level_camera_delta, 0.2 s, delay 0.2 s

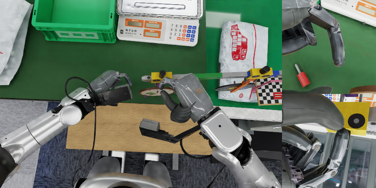R 52 580 130, -38 84 38, -13 -46 88, 1, tips 60 147 89, 64 133 128, 26 100 80, 22 99 84, 8 124 87. L -40 765 176, 75 66 -8, -16 6 -98, 23, tips 40 -134 111, 22 -136 146, -11 -109 87, -17 -112 85, -26 -133 88. Camera 908, 0 98 20, 100 0 0

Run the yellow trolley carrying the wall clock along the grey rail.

R476477539496511502499t499501498i500499500r500500500 L486519504506513519507t500500501i500499500m500500500
